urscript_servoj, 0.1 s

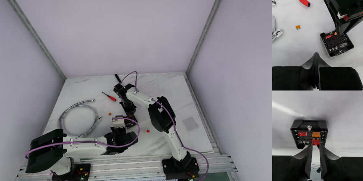R joints 40 129 109 -67 1 15, 313 -31 60, 5 3 -100, 43 -90 -1, 18. L joints -74 96 48 -12 -66 -57, 228 36 87, 93 6 -36, 6 -100 -2, 0. Camera -91 -61 842, 62 -2 -78, -5 -100 -1
servoj([0.6921, 2.2428, 1.9063, -1.1713, 0.0116, 0.2608]) # right
rq_move(201) # right
servoj([-1.2930, 1.6818, 0.8322, -0.2048, -1.1466, -0.9914]) # left
rq_move(255) # left

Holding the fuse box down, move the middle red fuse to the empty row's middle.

servoj([0.6913, 2.2704, 1.9121, -1.1815, 0.0083, 0.2602]) # right
rq_move(255) # right
